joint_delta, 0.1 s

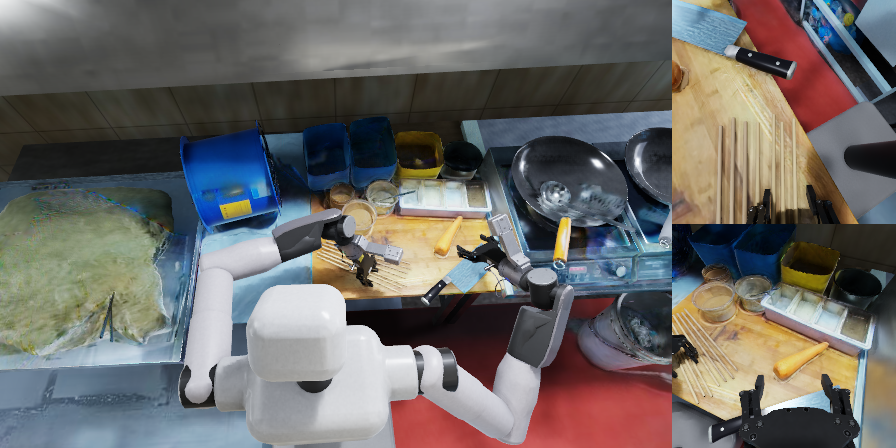R joints -26 41 59 -117 12 54 71, 360 -435 183, 75 29 -60, 37 -93 1, 70. L joints -74 5 90 -76 -22 36 -62, 349 -163 16, -19 -38 -90, -89 45 0, 45. Camera -137 -46 1193, 50 -1 -87, -5 -100 -2

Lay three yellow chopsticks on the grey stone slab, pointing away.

L498493501516500492496493
